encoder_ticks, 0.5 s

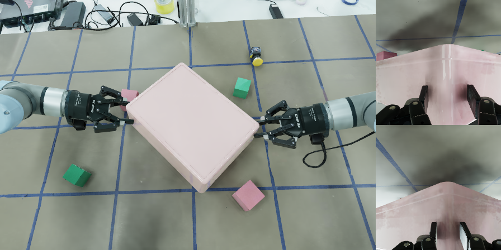R joints 66 -76 124 -97 -34 43, 458 -190 119, 1 91 -42, -100 1 0, 33. L joints -70 -111 -113 -87 30 -44, 520 171 135, -1 -93 -38, 100 -1 1, 52. Camera 223 -15 692, 41 3 -91, -2 -100 -5
2795,1180,3456,944,1662,2540,33,1248,789,761,1062,2385,1542,52

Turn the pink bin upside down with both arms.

2797,1229,3472,879,1664,2541,0,1241,741,728,1198,2406,1489,13
